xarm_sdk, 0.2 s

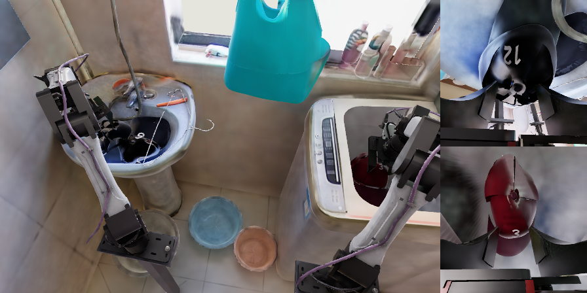R 396 -432 476, 27 -3 -96, -1 -100 3, 61. L 354 537 510, 13 -7 -99, 75 -64 15, 75. Camera -200 -7 1288, 58 12 -80, 19 -98 0
right.set_servo_cartesian([396.3, -432.0, 476.5, 178.2, -15.6, 0.0])
right.set_gripper_position(597)
left.set_servo_cartesian([353.6, 537.2, 509.7, 171.6, -1.5, 49.9])
left.set_gripper_position(736)

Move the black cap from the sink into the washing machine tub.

right.set_servo_cartesian([398.5, -435.5, 428.6, 177.0, -15.5, 0.8])
right.set_gripper_position(203)
left.set_servo_cartesian([366.4, 541.2, 481.4, 171.3, -2.9, 49.9])
left.set_gripper_position(738)
